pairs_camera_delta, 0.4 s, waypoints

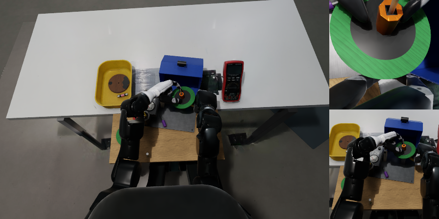R 132 -28 878, -25 16 96, 21 -96 21, 0, tips -6 97 165, -6 127 173, -16 96 119, -34 97 119, -51 98 109. L 67 -55 822, 81 34 48, 17 -91 37, 27, tips -14 94 170, -15 146 177, 1 103 122, 22 107 121, 38 109 117. Camera 853, -5 -40 -91

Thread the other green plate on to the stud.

R: position x=+0 y=+3 z=+4 rotation rx=-0.7 ry=-0.5 rz=+0.1 thumb thumb_x=+0 thumb_y=+0 thumb_z=+0 index index_x=+0 index_y=-1 index_z=+0 | L: position x=-25 y=-9 z=-19 rotation rx=+0.7 ry=-0.2 rz=+0.7 grip=+7 thumb thumb_x=+0 thumb_y=+0 thumb_z=+0 index index_x=+0 index_y=+0 index_z=+0
